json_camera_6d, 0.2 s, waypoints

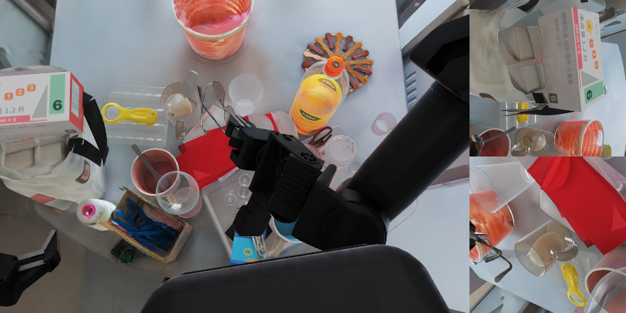R 1 -57 726, -39 -47 79, -87 -10 -49, 5. L -326 105 634, 9 -63 77, 99 11 -3, 107. Camera 898, 0 -23 -97
{"right": {"position": [0.001, -0.057, 0.726], "rotation": [-0.308, 0.875, 0.373, -0.866, -0.095, -0.491], "gripper": 0.005}, "left": {"position": [-0.326, 0.105, 0.634], "rotation": [0.063, -0.766, -0.639, 0.994, 0.108, -0.030], "gripper": 0.107}}

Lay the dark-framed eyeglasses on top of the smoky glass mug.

{"right": {"position": [-0.011, -0.062, 0.732], "rotation": [-0.284, 0.867, 0.410, -0.852, -0.031, -0.523], "gripper": 0.000}, "left": {"position": [-0.326, 0.105, 0.634], "rotation": [0.063, -0.766, -0.639, 0.994, 0.108, -0.030], "gripper": 0.107}}
